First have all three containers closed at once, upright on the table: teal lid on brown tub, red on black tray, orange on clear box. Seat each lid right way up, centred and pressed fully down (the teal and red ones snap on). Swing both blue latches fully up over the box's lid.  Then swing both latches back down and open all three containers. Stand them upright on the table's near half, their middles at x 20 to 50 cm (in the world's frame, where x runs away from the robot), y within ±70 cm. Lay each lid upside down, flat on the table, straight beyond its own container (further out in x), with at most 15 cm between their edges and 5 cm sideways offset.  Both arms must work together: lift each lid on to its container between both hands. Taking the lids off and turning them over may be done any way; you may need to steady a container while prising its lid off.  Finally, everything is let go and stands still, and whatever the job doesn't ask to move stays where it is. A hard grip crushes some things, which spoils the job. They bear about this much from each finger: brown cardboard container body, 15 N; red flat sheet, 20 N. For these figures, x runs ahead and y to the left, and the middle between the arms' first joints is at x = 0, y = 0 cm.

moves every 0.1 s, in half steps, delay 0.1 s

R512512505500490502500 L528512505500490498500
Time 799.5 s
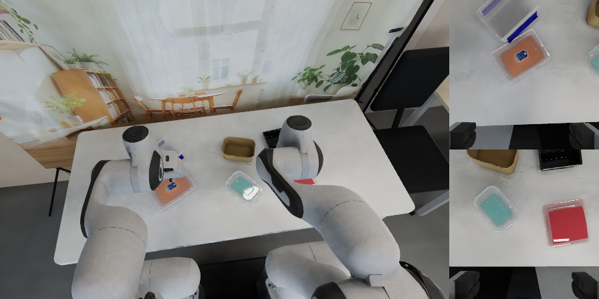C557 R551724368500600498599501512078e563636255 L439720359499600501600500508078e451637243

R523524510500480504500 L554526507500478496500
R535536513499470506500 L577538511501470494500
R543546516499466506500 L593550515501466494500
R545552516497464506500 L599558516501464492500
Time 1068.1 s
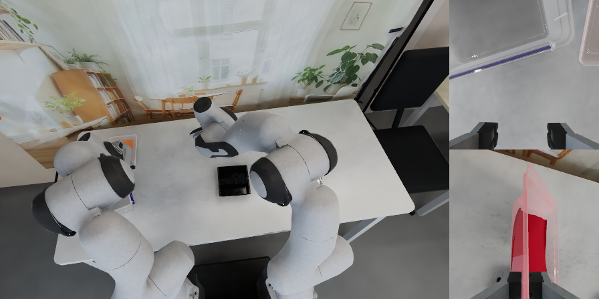C557 R491750429520596521593475527006e539645330 L395769396534594503491500600041e420644314

R483584575506502434500
R483592575506502432500
R483598577508500433500
R488578565507500448500
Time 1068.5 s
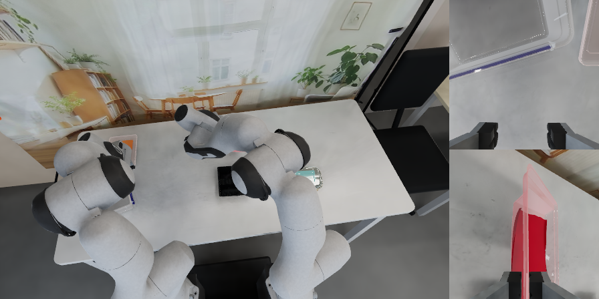C557 R489758434542588522584453527006e529654338 L395769396534594503491500600041e420644314

R490582559508500457500
R495576552508502463500
R499572548507502465500
R500568542507502469500
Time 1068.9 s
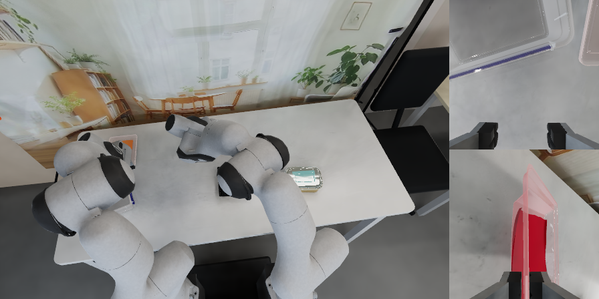C557 R486771439558578524573437527006e519669344 L395769396534594503491500600041e420644314

R499552536507500473500
R501544532506500478500
R503536528508500481500
R506532525508500483500
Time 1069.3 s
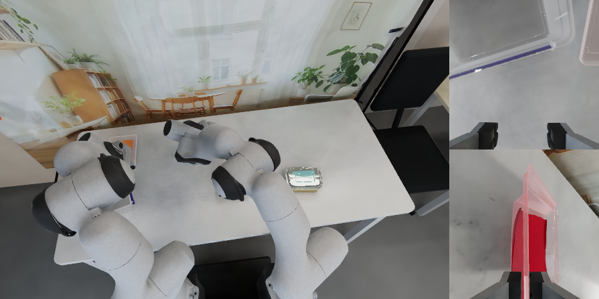C557 R485778441563574524569433527006e515677347 L395769396535594503491500600041e420644314

R508530521508502483500
R506526519506502484500
R506524519506500484500
R506524517506500484500
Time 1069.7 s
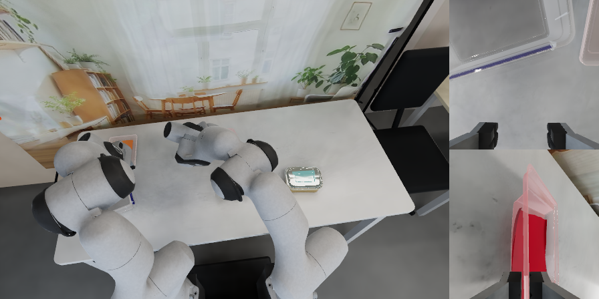C557 R485782442564573524568432526006e514680348 L395769395534594503491500600041e420644314

R508526517506500484500
R508524517506500484500
R509520515505500486500
R509516515505500486500
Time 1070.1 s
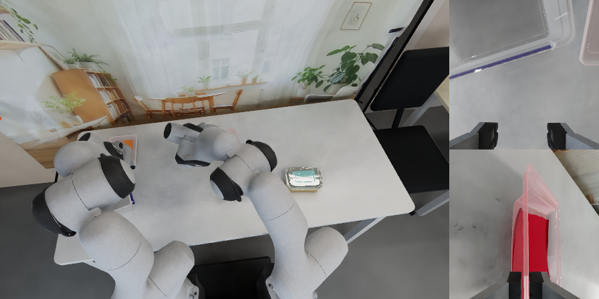C557 R485784442564573524568431526006e513682348 L395769395534594503491500600041e420644314

R509514515507500487500
R509512515507500487500
R509512515505500486500
R505512513505500488500
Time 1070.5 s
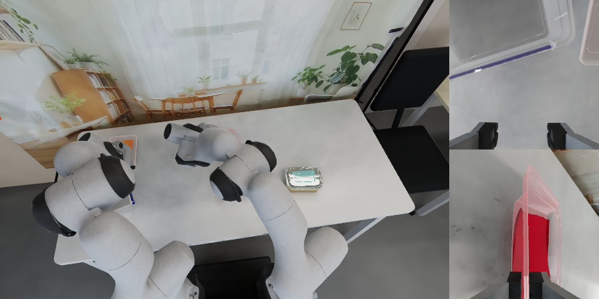C557 R486784443565572524567430526006e513683349 L395769395534594503491500600041e420644314

R501508510503500492500
R499502508
R500498504
R500496502
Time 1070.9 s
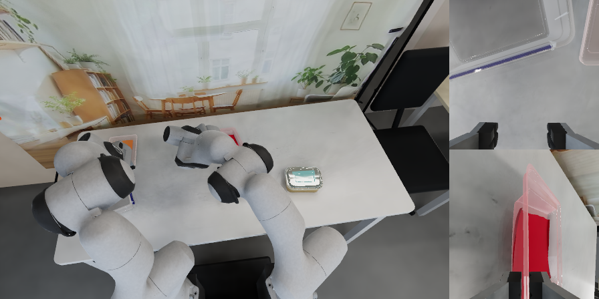C557 R486786444569568526564427524006e511686349 L395769395534594503491500600041e420644314

R502496500
R502498498
R502498498
R502498496
R502498496
R502498496
R502498496
R502498496
R502498496
R502498496
R502498496
R502498496
R500498496
R500498496
hold
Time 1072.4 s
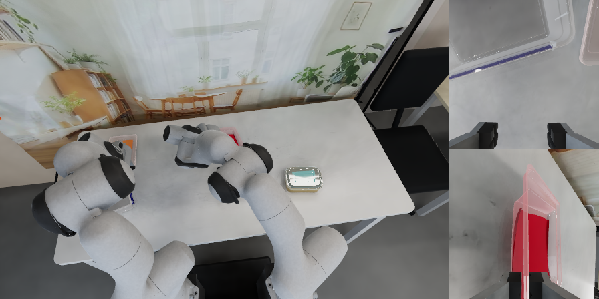C557 R486786444569568526564427524006e511687349 L395769395534594503491500600041e420644314

hold
hold
hold
R498502500500500500526
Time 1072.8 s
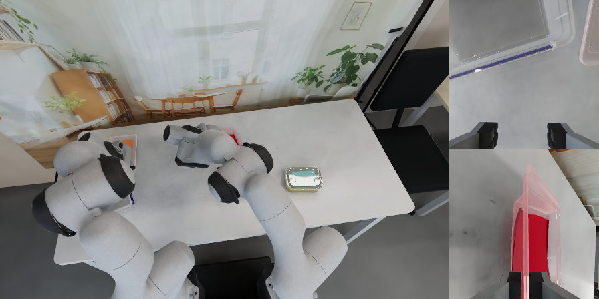C557 R486785444569568526563427524006e511686349 L395769395534594503491500600041e420644314

R498502500500500500526
R500502500500500500515
hold
hold
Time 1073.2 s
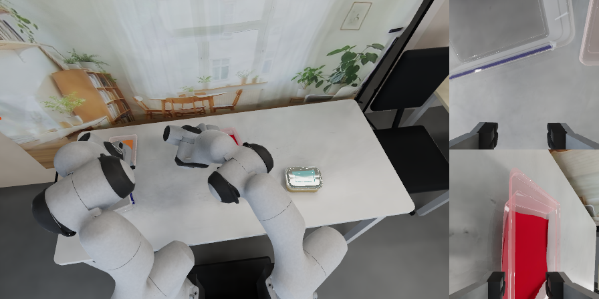C557 R486785444569568526564427525032e511686349 L395769395534594503491500600041e420644314

hold
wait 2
R500512502497500510500
R500522502494500520500
R500530502492500525500
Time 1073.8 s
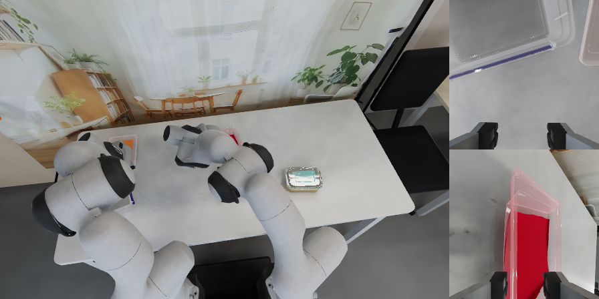C557 R486786444568569525565428525030e512686349 L395769395534594503491500600041e420644314

R502528502492500525500
R502520500492500519500
R498516498494500520500
R494516495494498520500
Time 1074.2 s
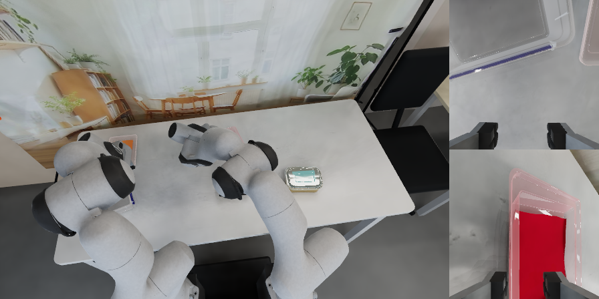C557 R487790444560577522572436527030e515686351 L395769395534594503491500600041e420644314

R494512495494498516500
R498512496494498516500
R498514498494500518500
R498512498495500514500
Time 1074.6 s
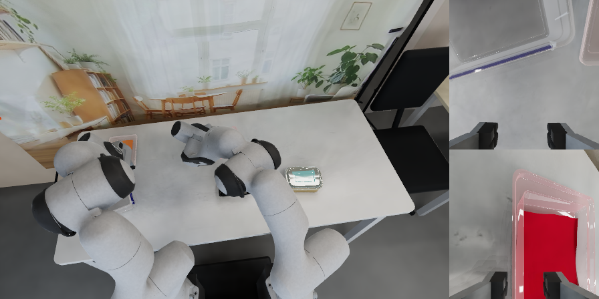C557 R486792444555581520576442529030e517685352 L395769395534594503491500600041e420644314

R500508498497500510500
hold
R496502498
R496500496
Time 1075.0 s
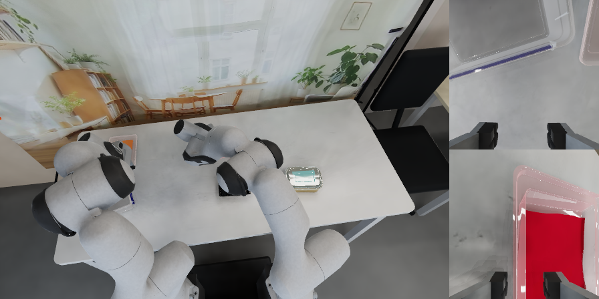C557 R486793444551584519579446529030e518684353 L395769395534594503491500600041e420644314

R496500498
hold
hold
hold
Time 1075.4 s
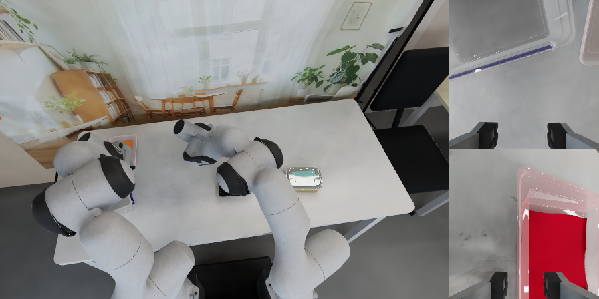C557 R486793444550585519579447530030e518684353 L395769395534594503491500600041e420644314

hold
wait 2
R492498497
R484496494
R475490490
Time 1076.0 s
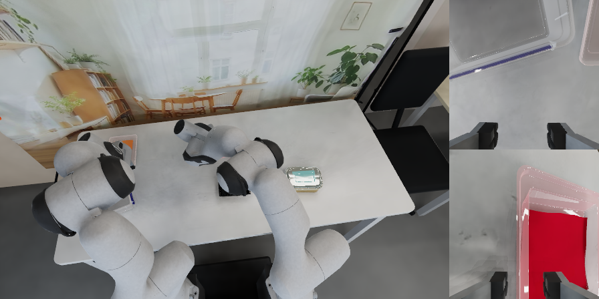C557 R486793444549585518580447530030e518684353 L395769395534594503491500600041e420644314

R465484487500500502500
R469454489495500510511
R477426492492500519511
R486402495490500525507
